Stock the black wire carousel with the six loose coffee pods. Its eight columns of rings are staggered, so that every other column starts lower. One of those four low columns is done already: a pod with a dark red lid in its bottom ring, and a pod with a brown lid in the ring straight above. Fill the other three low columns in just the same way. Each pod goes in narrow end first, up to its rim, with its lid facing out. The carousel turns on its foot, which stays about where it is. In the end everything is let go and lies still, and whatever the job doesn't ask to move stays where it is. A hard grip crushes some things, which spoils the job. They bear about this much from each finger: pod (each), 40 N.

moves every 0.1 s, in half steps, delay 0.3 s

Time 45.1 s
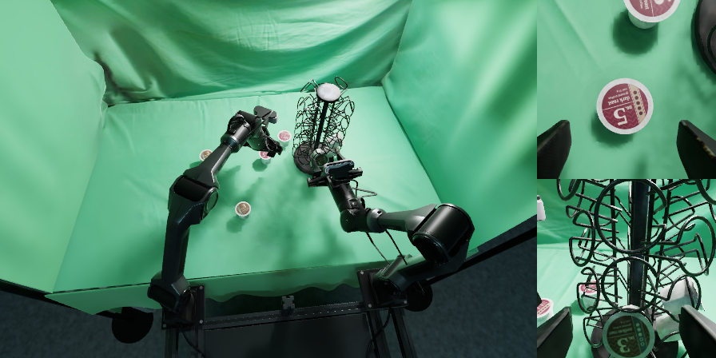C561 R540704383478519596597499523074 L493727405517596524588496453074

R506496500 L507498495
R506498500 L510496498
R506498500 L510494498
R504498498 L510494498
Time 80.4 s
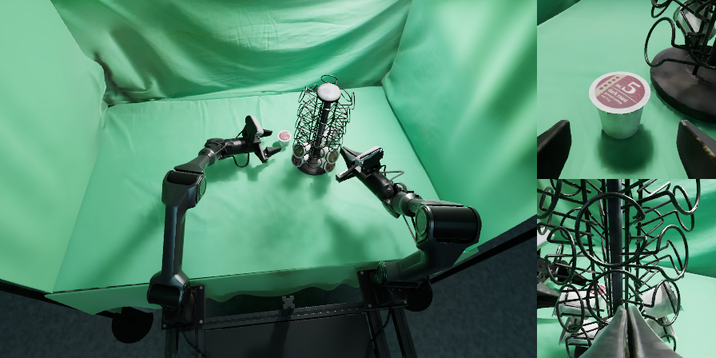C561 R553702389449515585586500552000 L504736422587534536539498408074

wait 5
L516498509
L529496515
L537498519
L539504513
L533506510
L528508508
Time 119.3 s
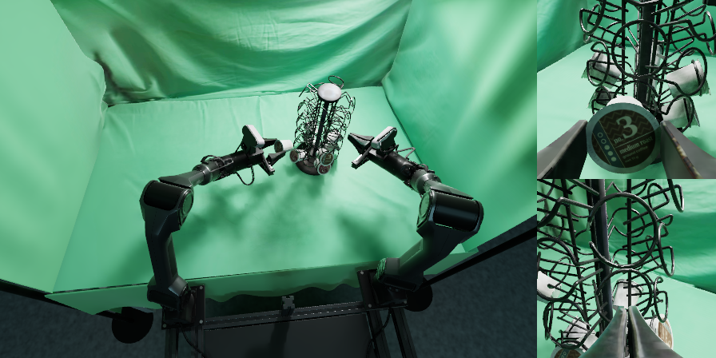C561 R558695397433515573574501568000 L507711397587521545547498412049

L499494504
L498494506
L499494507
L499494507
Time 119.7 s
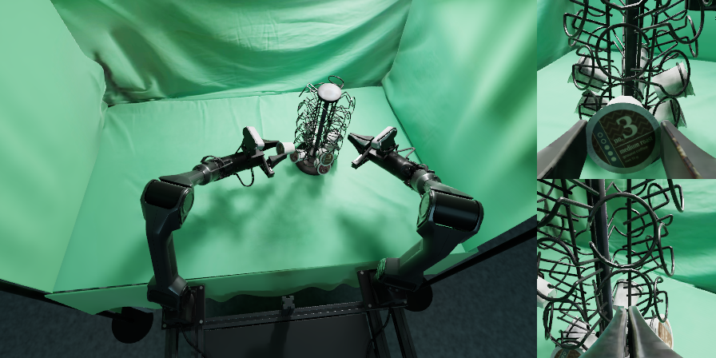C561 R558695397433515573574501568000 L508711396589519542543497410049

L498494506
L499496504
hold
hold
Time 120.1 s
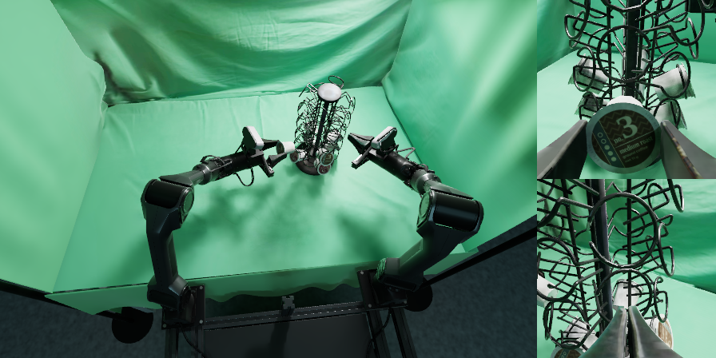C561 R558695397433515573574501568000 L508710396589518542543497410049

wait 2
L511504502
L522510505502504501500
L521510503
L521508503
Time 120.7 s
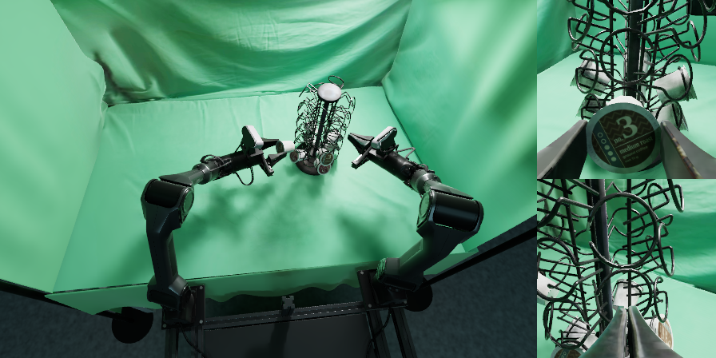C561 R558695397433515573574501568000 L508710397589517542543497410049

L523508501502504501500
L523508504
L520508504
L519508503502502501500
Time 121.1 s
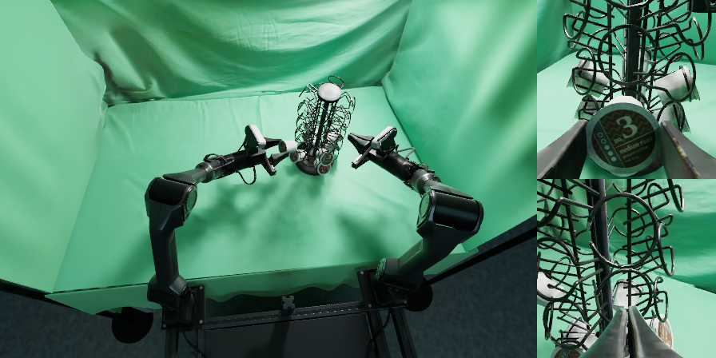C561 R558695397433515573574501568000 L511712398590517540541497409049

L519506503
L519508503502502501500
L519508503
L513506503
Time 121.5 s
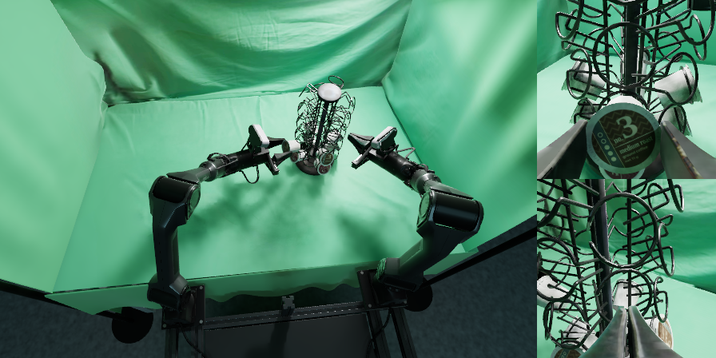C561 R558695397433515573574501568000 L513713399591516539540497408049

L510504501
L507502501
L506502500
L506502500
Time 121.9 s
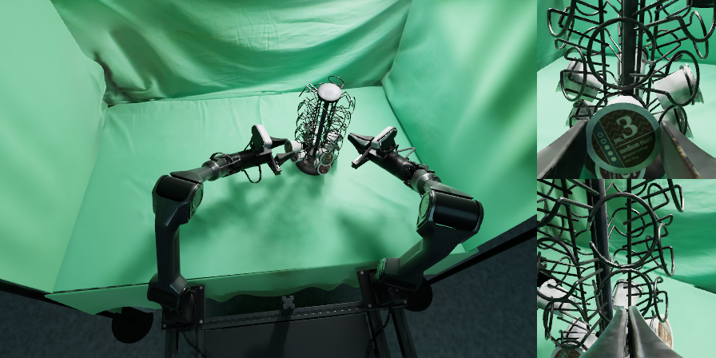C561 R558695397433515573574501568000 L515713399591516538539498408049

L506502500
hold
hold
hold
hold
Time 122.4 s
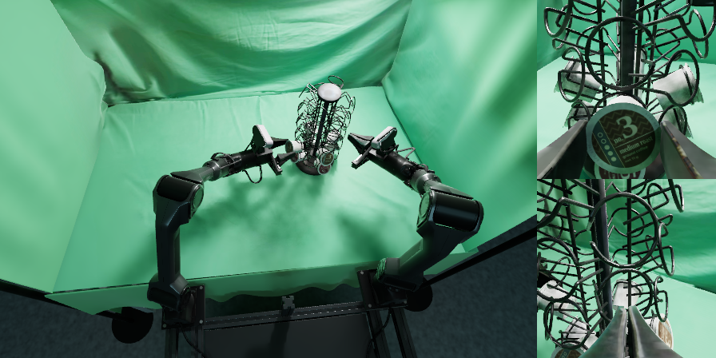C561 R558695397433515573574501568000 L516714399591517538539498408049

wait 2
L507502504501502498500
L515504507501504498500
L518506507
L516506503
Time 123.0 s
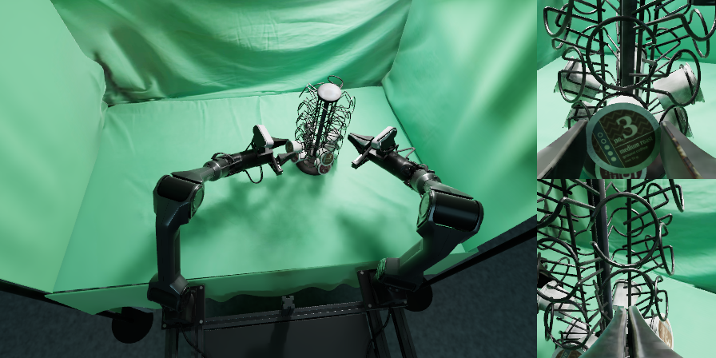C561 R558695397433515573574501568000 L516714400591517538539498408049

L514506502501504498500
L516506503
L515506505501504498500
L515506505
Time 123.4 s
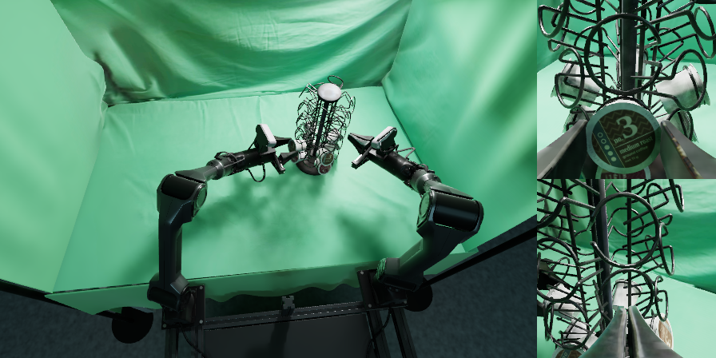C561 R558695397433515573574501568000 L518715401591516537538499408049

L510502501
L507500498
L503500497
hold
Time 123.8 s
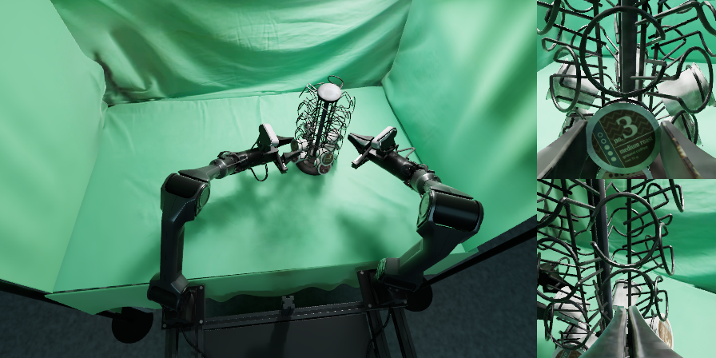C561 R558695397433515573574501568000 L520716402592515537537499407049

L501500498500502500526
L501500498500502500526
L501500498500502500515
hold
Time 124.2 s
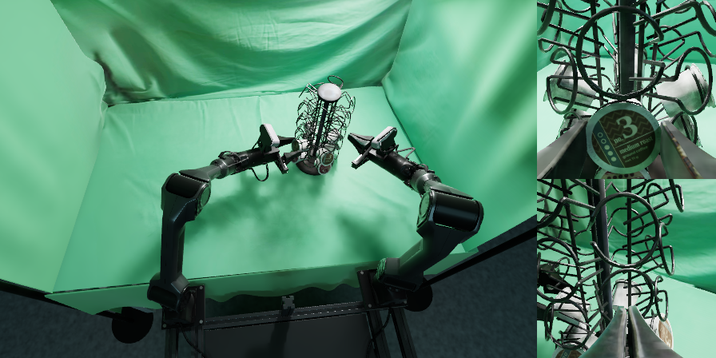C561 R558695397433515573574501568000 L521716402592515536537500407060

hold
hold
hold
hold
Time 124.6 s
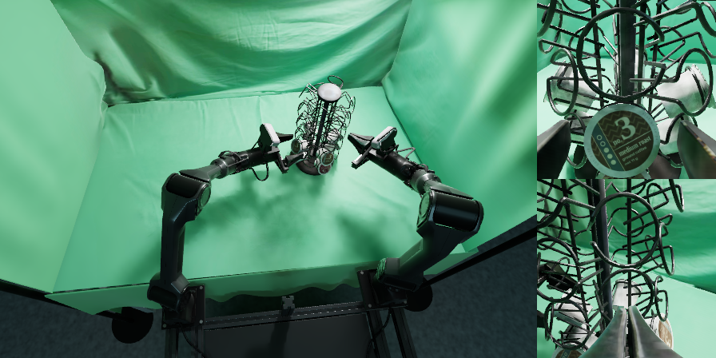C561 R558695397433515573574501568000 L521716402592515536537500407074

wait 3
L478494495497496500500
L458488490497492500500
L461488490497494500500
L459484489499494502500
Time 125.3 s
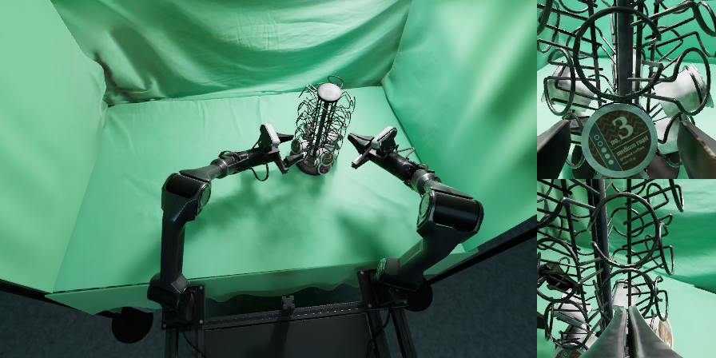C561 R558695397433515573574501568000 L521716402592515536536499407074

L459484489499492502500
L464486487499494502500
L469490487
L472492489
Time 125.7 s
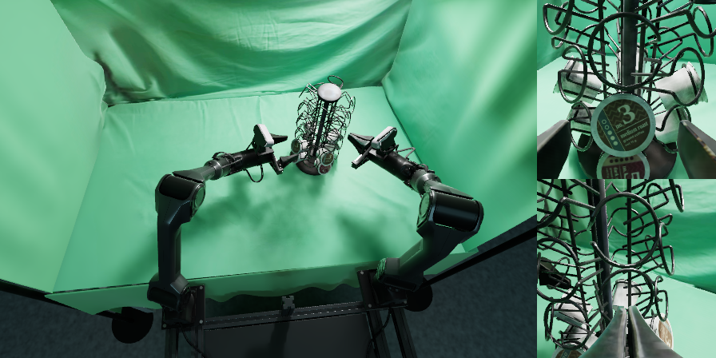C561 R558695397433515573574501568000 L515714400591517538539497408074

L474494488
L475496489
L478496489
L478496489
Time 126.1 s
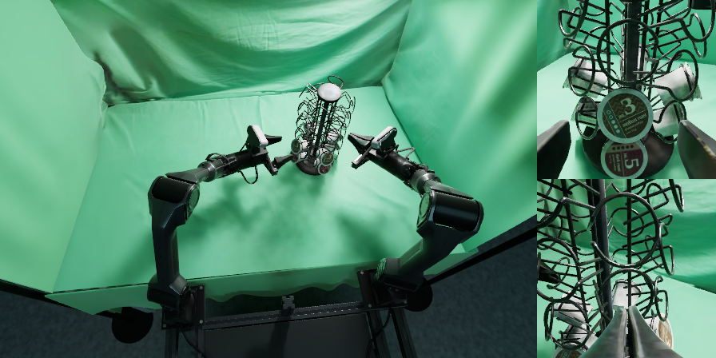C561 R558695397433515573574501568000 L511713398590517539541496409074

L479496490
L485496493
L491498495
L493498496
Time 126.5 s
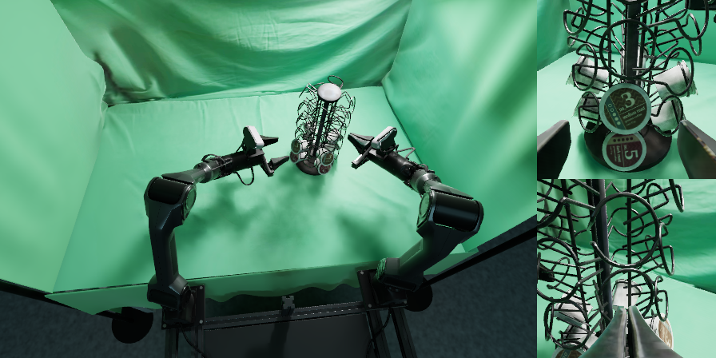C561 R558695397433515573574501568000 L508712397590517539540496409074

L494498495
L494498498
hold
hold
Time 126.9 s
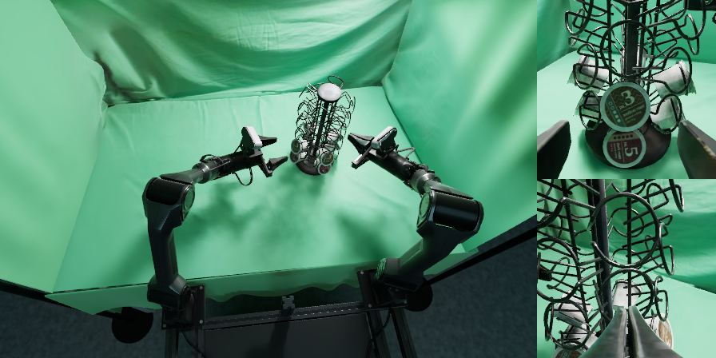C561 R558695397433515573574501568000 L507712396590517539541497409074

hold
hold
hold
hold
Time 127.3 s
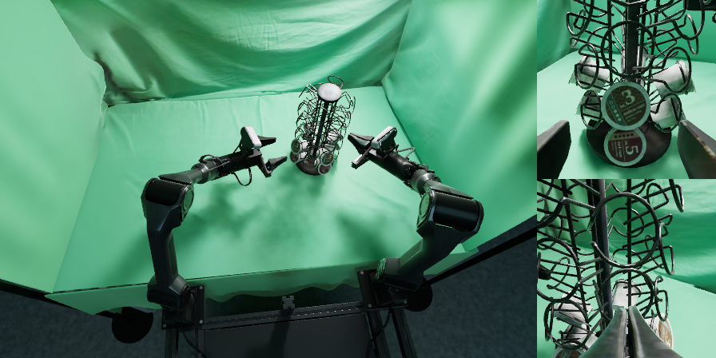C561 R558695397433515573574501568000 L507712396590517540541497409074

hold
hold
hold
hold
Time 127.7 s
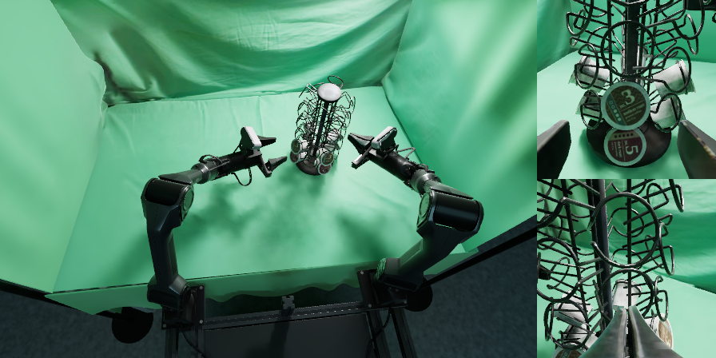C561 R558695397433515573574501568000 L507711396590517540541497409074

hold
hold
hold
hold
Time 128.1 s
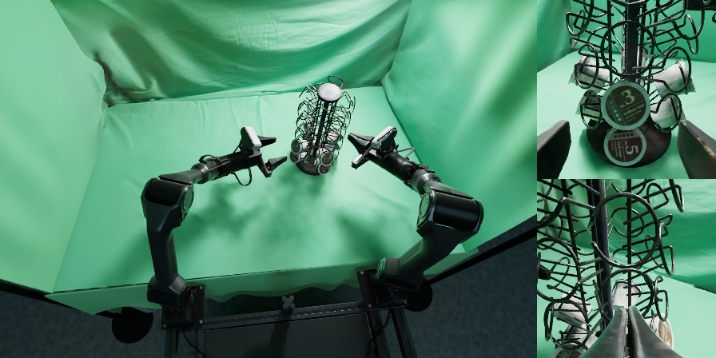C561 R558695397433515573574501568000 L507711396590517540541497409074

hold
hold
hold
hold
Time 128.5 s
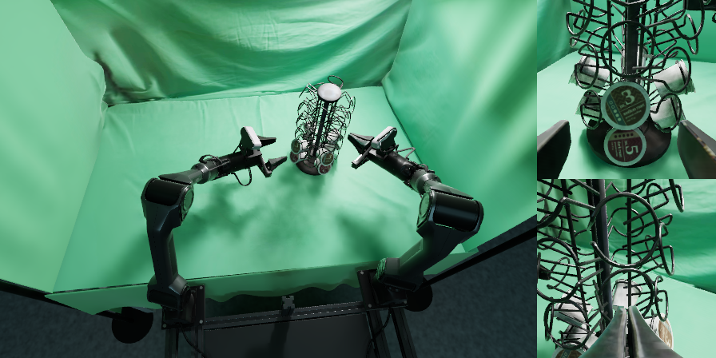C561 R558695397433515573574501568000 L507711396590517540541497409074

done
